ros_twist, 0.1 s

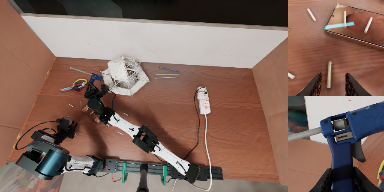R 435 360 189, 87 49 3, 16 -23 -96, 23. L 226 462 44, 77 -20 -61, -24 -97 2, 24. Camera 66 9 914, 40 3 -92, 7 -100 0

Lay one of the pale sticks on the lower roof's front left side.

right_twist: {linear: {x: -0.023, y: -0.007, z: -0.005}, angular: {x: -0.05, y: -0.01, z: -0.15}}
right_gripper: {position: 0.000}
left_twist: {linear: {x: 0.020, y: 0.021, z: -0.050}, angular: {x: 0.04, y: -0.01, z: 0.00}}
left_gripper: {position: 0.024}
